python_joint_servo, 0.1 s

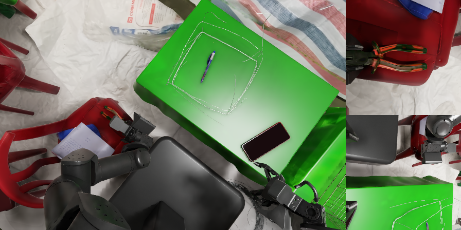R joints 16 -42 23 -139 9 43 60, 256 -81 129, 5 68 -73, 100 -8 0, 81. L joints 9 36 -55 -74 114 -54 53, 166 429 -180, 2 57 -82, 100 -5 0, 23. Camera 237 200 872, 9 6 -99, 51 -86 0
right.servo_j([0.284, -0.737, 0.393, -2.430, 0.154, 0.758, 1.050])
right.gripper.move(0.081)
left.servo_j([0.162, 0.624, -0.965, -1.294, 1.997, -0.950, 0.924])
left.gripper.move(0.023)

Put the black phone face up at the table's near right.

right.gripper.move(0.080)
left.servo_j([0.151, 0.605, -0.956, -1.254, 2.009, -0.945, 0.908])
left.gripper.move(0.000)
